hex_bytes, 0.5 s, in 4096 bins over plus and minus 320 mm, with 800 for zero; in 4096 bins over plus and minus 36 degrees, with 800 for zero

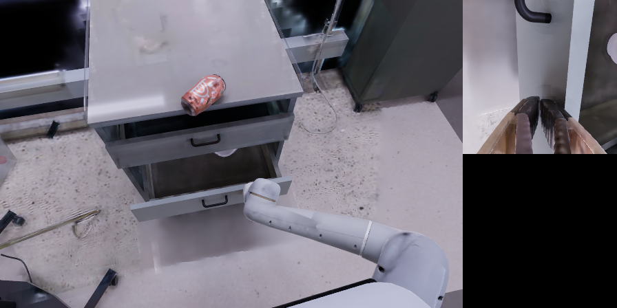R 69 1057 426, -8 90 43, -19 -44 88, 0. Camera 672, 0 87 49, 100 0 0

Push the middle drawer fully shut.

7FC91C89578C7F0847FFF
